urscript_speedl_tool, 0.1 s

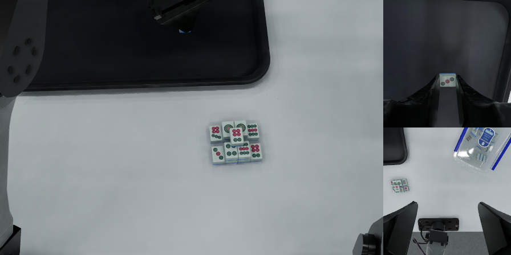R 274 404 385, 0 87 49, 100 0 -1, 87. L 2 672 503, 54 84 6, 10 1 -99, 22. Camera 717, 1 90 43, 100 -1 0

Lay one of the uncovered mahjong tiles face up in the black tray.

speedl(in_tool([0.000, 0.000, 0.000, 0.00, 0.00, 0.00]), a=5) # right
rq_move(0) # right
speedl(in_tool([-0.012, 0.000, 0.014, 0.00, 0.00, 0.00]), a=5) # left
rq_move(221) # left
